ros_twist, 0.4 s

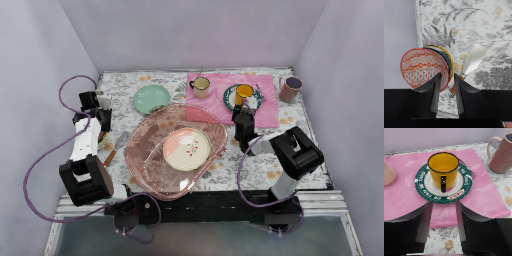R 410 -207 103, 97 -21 -15, -22 -98 1, 42. L 312 431 133, 52 24 -82, 2 -96 -27, 25. Camera -183 16 952, 51 2 -86, 0 -100 -3

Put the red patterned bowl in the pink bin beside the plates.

right_twist: {linear: {x: 0.000, y: 0.000, z: 0.000}, angular: {x: 0.00, y: 0.00, z: 0.00}}
right_gripper: {position: 0.042}
left_twist: {linear: {x: -0.002, y: 0.000, z: -0.002}, angular: {x: 0.01, y: 0.02, z: 0.02}}
left_gripper: {position: 0.024}
